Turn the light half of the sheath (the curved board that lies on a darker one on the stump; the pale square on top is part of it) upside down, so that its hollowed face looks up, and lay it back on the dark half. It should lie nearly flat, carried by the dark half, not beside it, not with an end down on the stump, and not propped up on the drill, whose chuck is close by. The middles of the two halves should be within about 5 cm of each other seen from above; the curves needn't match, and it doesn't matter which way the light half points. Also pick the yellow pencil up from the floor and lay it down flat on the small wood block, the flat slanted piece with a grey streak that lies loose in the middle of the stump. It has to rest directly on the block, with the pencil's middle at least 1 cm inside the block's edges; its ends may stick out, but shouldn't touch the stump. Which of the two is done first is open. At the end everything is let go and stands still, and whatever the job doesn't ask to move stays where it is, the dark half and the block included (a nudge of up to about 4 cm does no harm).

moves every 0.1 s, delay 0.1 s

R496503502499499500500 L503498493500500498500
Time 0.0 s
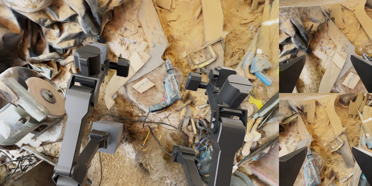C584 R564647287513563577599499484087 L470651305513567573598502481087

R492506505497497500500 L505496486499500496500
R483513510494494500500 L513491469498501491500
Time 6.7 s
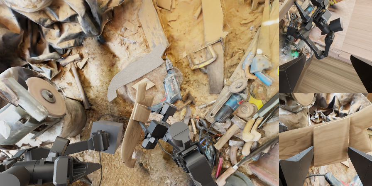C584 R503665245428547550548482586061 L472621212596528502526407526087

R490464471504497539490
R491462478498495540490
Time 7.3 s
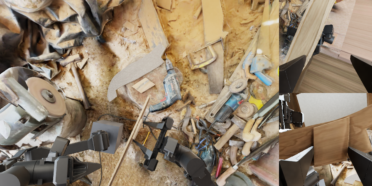C584 R497642233412482544539526588061 L472621212596528502526407526087

R490478515485494523490
R493488515489497514490
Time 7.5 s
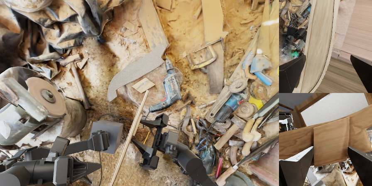C584 R495637236414471542528543586061 L472621212596528502526407526087

R495494511493498508490
R497499507496499503490
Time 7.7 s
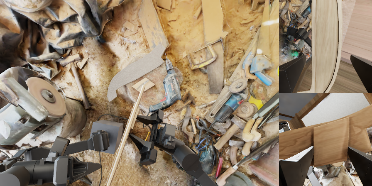C584 R493636240416468543522552582061 L472621212596528502526407526087

R500497501
R500497499
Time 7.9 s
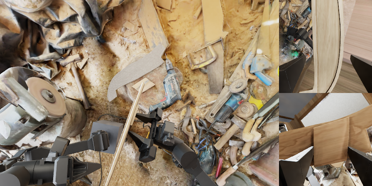C584 R492637241416468544521555581061 L472621212596528502526407526087

R500498499
R501498499
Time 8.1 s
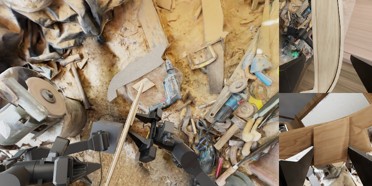C584 R492637241416468543521555581061 L472621212596528502526407526087

R501498499
hold
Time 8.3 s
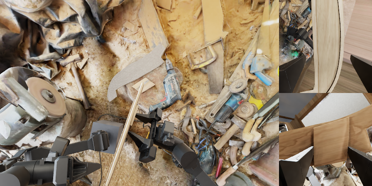C584 R492636241416468543521555581061 L472621212596528502526407526087

hold
hold
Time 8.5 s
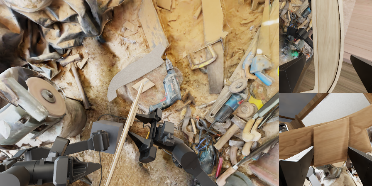C584 R492636240416468543521555581061 L472621212596528502526407526087

hold
L503501500
L506501500
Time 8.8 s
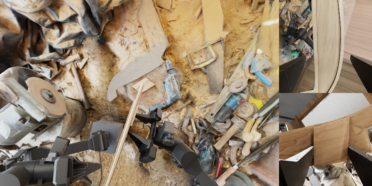C584 R492636240416468543521555581061 L472621212596528502526407526087

L511502501
L515503501
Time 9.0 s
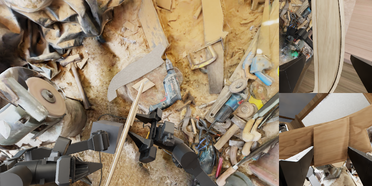C584 R492636240416468543521555581061 L474622212596528502526407526087

L517504502
L518505501
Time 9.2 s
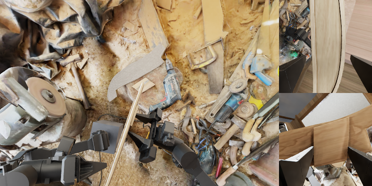C584 R492636240416468543521555581061 L477622212596528502526407526087

L515504501
L512503500
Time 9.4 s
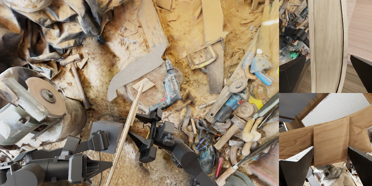C584 R492636240416468543521555581061 L480623212596528502526407526087

L508502500
L505502501
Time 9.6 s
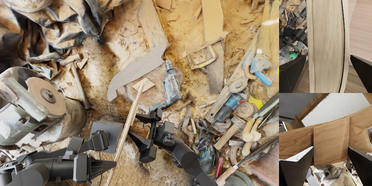C584 R492636240416468543521554581061 L482623213596528502526407526087

L502501500500500500476
L501501500500499500476
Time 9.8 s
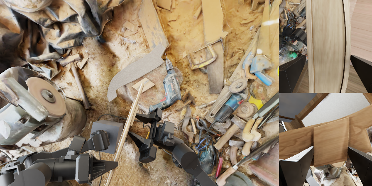C584 R492636241416468543521555581061 L483624212596528501526407526082

L501500500500499500486
L501500501500500500488
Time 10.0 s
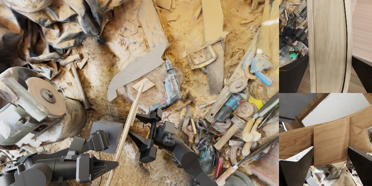C584 R492636240416467543520555581061 L483624212596528502526407527076

L500500501500500500488
L500500500500500500488
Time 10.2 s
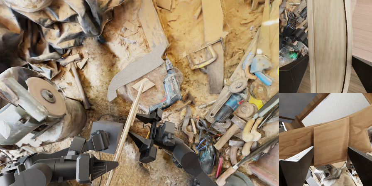C584 R492636241416467544521555581061 L483624212596528502526407526076

hold
hold
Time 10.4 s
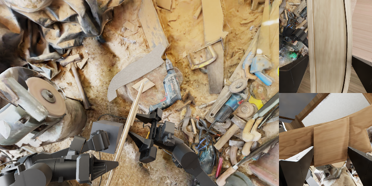C584 R492636241416467543521555581061 L483624212596528502526407526076

hold
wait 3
R500499500501500500522
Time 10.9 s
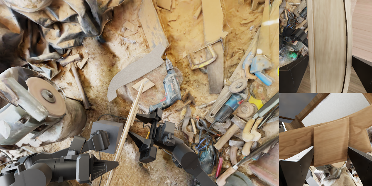C584 R492636241416467543521555581061 L483624212596528502526407526076

R500500500500500500522
R500500500500500500517
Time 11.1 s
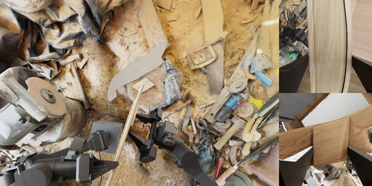C584 R492636241416467543521554581075 L483624212596528502526407527076

hold
hold
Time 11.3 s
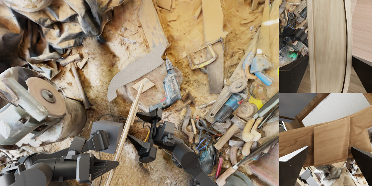C584 R492636241416467543521554581083 L483624212596528502526407527076

hold
hold
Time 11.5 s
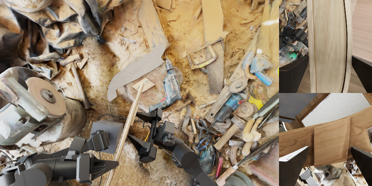C584 R492636241416467543521554581082 L483624212596528502526407527076

hold
R501501500 L499500500
R501502500499501500500 L497500500
R503510498494502498500 L494498506504496501490
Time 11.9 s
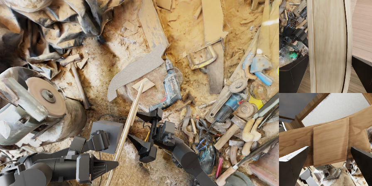C584 R493636241416467543521554581082 L483624212596528502526407526076

R506516497490503496500 L493496512506493502490
R508535496483504493500 L494496521514489507490
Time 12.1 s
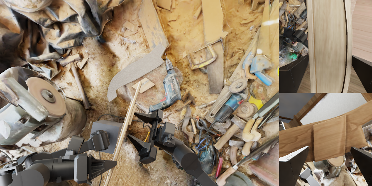C584 R493638240416471546523557578082 L482623214596528506526407525076

R509547494478504491500 L497497527520488511490
R507561493473504488500 L502501536527487519490
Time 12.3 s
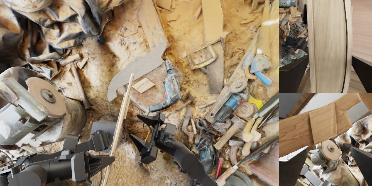C584 R495646239416481551528565570082 L481623218593533516530406517076

R505568492470503487500 L505505543529487525490
R501571489470502485500 L514513533526499529490
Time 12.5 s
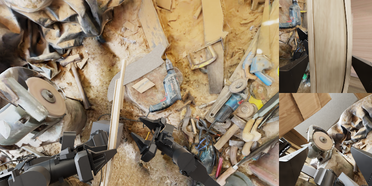C584 R496658237417499555536575556082 L481623226586541531542409503076

R500570488471503484500 L523519519521512530490
R500567484474502484460 L532527514517519530490
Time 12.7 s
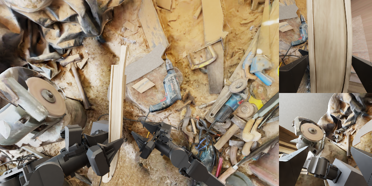C584 R496672235418518554544581540082 L484625232577552538560421487076

R502564484475503483460 L535533516515520530490
R503560481477503482463 L528541534514512530490
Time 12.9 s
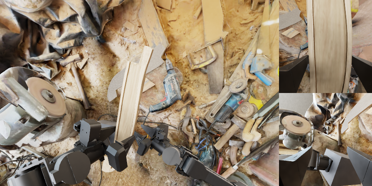C584 R497685232422537551554581524057 L490631235569563535572438470076

R505558479479503482485 L520545550515503531490
R508556478480504481506 L512549558512499529490
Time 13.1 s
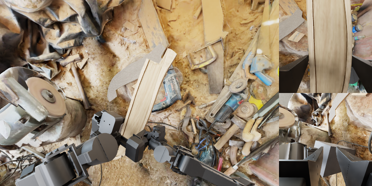C584 R497698228429554545564576510028 L496639243557573537581457459076

R510555476481505479500 L509551556509501527490
R512551476483506478500 L503554554504501523490
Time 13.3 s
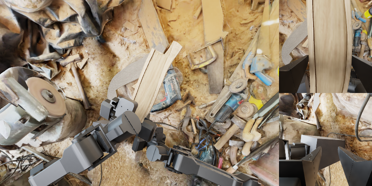C584 R499709223438569537574567499031 L498650255540581542588479457076

R513549477485507479500 L499555553503501521490
R513546478487507480500 L498557547500503516490
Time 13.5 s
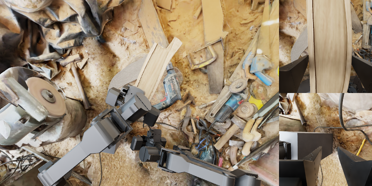C584 R502720218453583531584552488030 L499661266528586544589494455076

R512542478489507481500 L500558541498505512490
R510540480490508483500 L496559538496506508490
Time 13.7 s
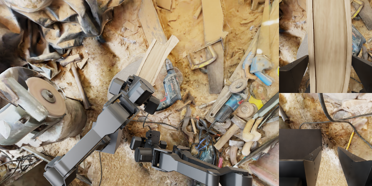C584 R504729214467591525590538480030 L498672275520588543589503454076

R508539481490508485500 L494560536496506506490
R503540482490509487500 L488559533497505503490
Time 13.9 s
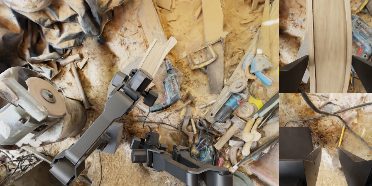C584 R507738210479596520593526472030 L497684282517591539586505450076

R501541482489509488500 L487557529497506501490
R500539484489508491500 L484552525498505498490
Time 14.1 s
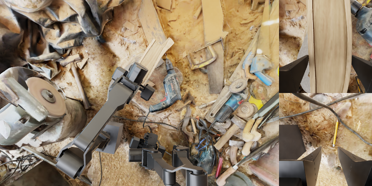C584 R507746206489598514593515465030 L495696289517592536584506447076

R499536486490508493500 L484548522499504497490
R499527490493506496500 L484539517500503497490
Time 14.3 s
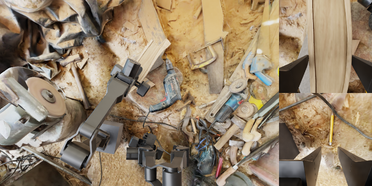C584 R507753203496600507591507459030 L491706293520592534583503444076

R499518494495504497500 L485532513501503497490
R499508497497502499500 L489521508501502498490
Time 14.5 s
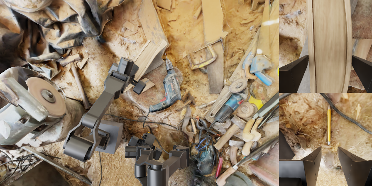C584 R507758201499600503589502455030 L488714297522591534582501443076

R498503499 L493514504500502498490
L498505502
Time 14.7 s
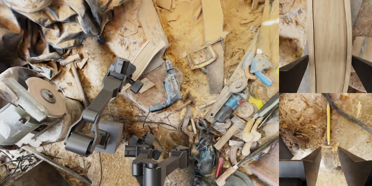C584 R507760201500600501589501454030 L486718298524591534581500441076

L499502500
hold
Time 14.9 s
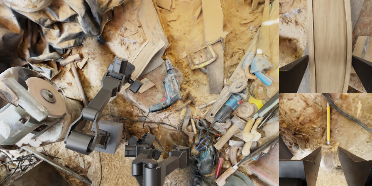C584 R507760200499600501589501454030 L485719299525591534581500441076

hold
hold
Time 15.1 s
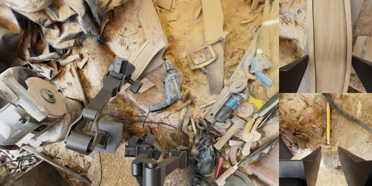C584 R507760200499600501589501454030 L486719298525591534580500440076

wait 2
R501503503502499499489 L500503499
R502506506503499499489 L499505499
R505513511504499498500 L498508499
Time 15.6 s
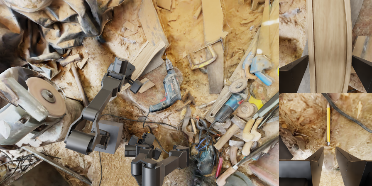C584 R507761201500600502589501455019 L486719298525591534580500440076

R506519515506498497500 L498509499
R507522515506498497500 L498510499
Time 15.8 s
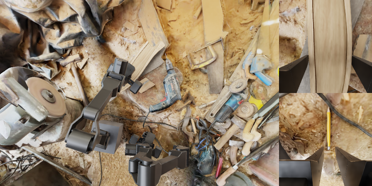C584 R509763204502600505589501455020 L485721298525591534581499441076

R506523513505498498500 L499509500
R504520508 L499505500
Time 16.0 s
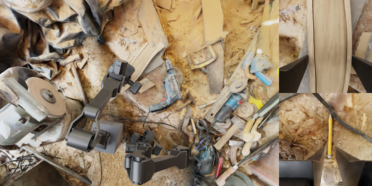C584 R510768207503600509590501457019 L485723298525591534581499441076

R502515504 L500502500
R501510502 L500502499500500500514
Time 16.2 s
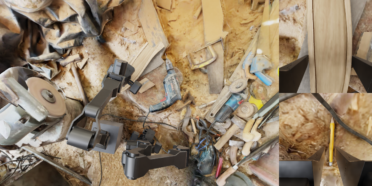C584 R510772208503599511591502458019 L485723298526590534580499441076

R500507501 L500501500500500500512
R500505500 L498499499500500501509
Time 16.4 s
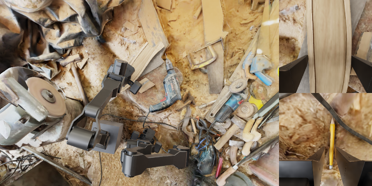C584 R510774208503599511590502457019 L485724298526590534580499441083

R501503500 L498496498
L494487496500498500500
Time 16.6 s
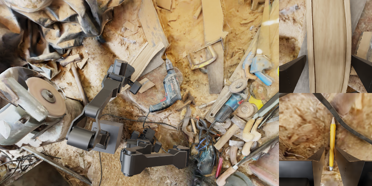C584 R510775208503599511590502457019 L485723298526590534580500441085

L491479495500497500500
R500500500500500500481 L480468496500491501500
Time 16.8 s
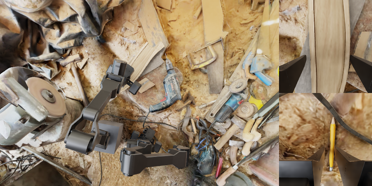C584 R510775208503599511591502458019 L483720297525590535581500441085

R500500500500500500481 L472460498500487502500
R500500499500500499494 L459455502501482503500
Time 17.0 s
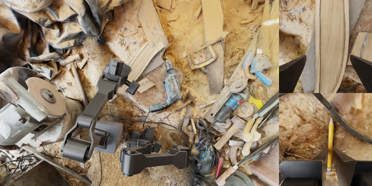C584 R510775208503599511591502458006 L479713296522591536585500447085

R500500500500500499495 L451453506502481503500
R499500500500500500495 L445455510503479504500
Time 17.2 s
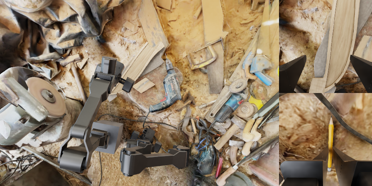C584 R510775208504599511591501458006 L471704297515591539591503458085

R500500500500500500495 L443457513503480504500
L448463512503482504500
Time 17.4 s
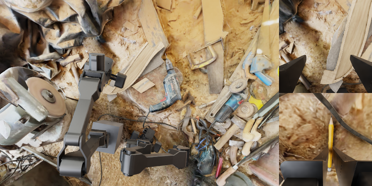C584 R510775208504599511591501458006 L460695299507590543596506472085

L454468510503484503500
L469478507502489502500
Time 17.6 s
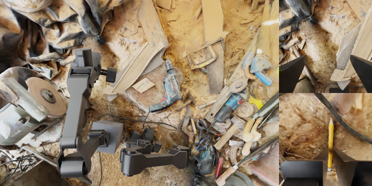C584 R510775208504599511591501458006 L450688302499589545598509483085

L478486504501493501500
L491495502
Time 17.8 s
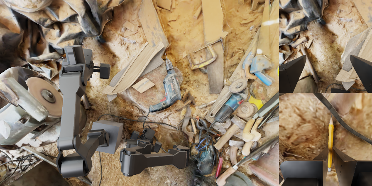C584 R510775208504599511591501458006 L443683303495588546599511491085

L497499501
hold
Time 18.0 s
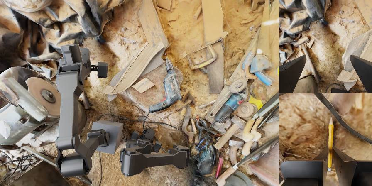C584 R510775208504599511591501458006 L442682303494588546599511493085

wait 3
R499496499
R498492498
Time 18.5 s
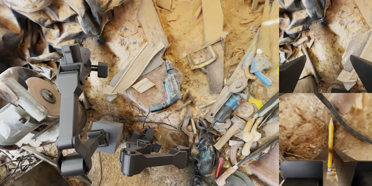C584 R510775208504599511591501458006 L442683303494588546599511493085

R498479496500500501495
R497469494500501502495
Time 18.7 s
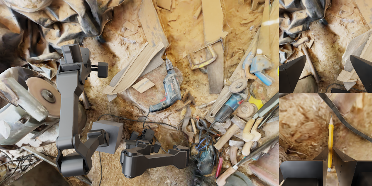C584 R509772208503599511591502458006 L442683303494588546599511493085

R498458494500501503495
R499451494500501504495
